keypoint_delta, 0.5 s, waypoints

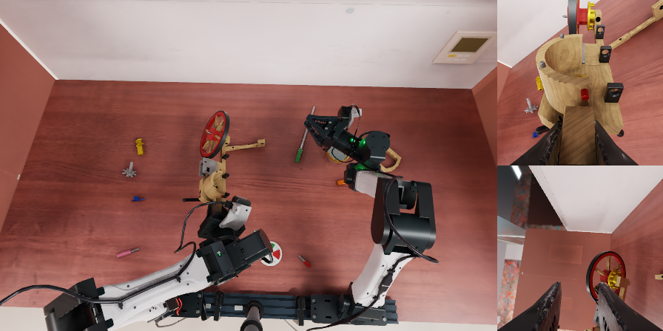R 166 728 431, -84 -7 54, -4 100 7, 29. L -90 766 197, -25 45 86, 80 60 -8, 20. Camera 934, -1 93 38, 100 1 0

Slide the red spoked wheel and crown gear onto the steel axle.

R500500500500495500500504500 L487523492462451513497471505
